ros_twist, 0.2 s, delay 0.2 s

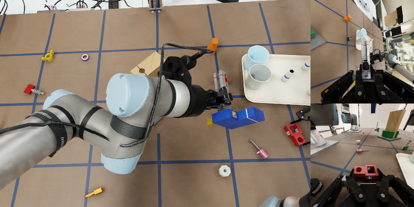R 396 -483 15, -24 85 -46, 96 26 -1, 75. L 420 -178 252, 23 -73 -65, -3 -67 74, 27. Camera 170 -22 809, 41 3 -91, -2 -100 -4

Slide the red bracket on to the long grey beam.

right_twist: {linear: {x: 0.005, y: 0.003, z: 0.034}, angular: {x: 0.00, y: 0.00, z: 0.00}}
right_gripper: {position: 0.035}
left_twist: {linear: {x: 0.000, y: 0.000, z: 0.000}, angular: {x: 0.00, y: 0.00, z: 0.00}}
left_gripper: {position: 0.000}
